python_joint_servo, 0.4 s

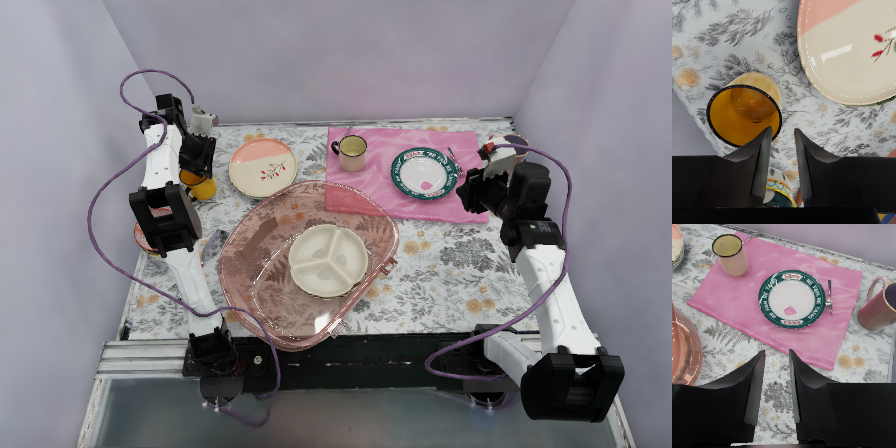R joints -3 59 51 -17 -21 -8, 334 -265 233, 87 31 -39, 34 -94 0, 24. L joints 13 133 129 -68 12 26, 490 403 109, 36 -12 -92, -26 -97 2, 26. Camera -183 16 952, 51 2 -86, 0 -100 -3
right.servo_j([-0.053, 1.028, 0.881, -0.293, -0.370, -0.144])
right.gripper.move(0.024)
left.servo_j([0.230, 2.315, 2.257, -1.180, 0.204, 0.458])
left.gripper.move(0.026)

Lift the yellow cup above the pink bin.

left.servo_j([0.228, 2.310, 2.187, -1.094, 0.196, 0.460])
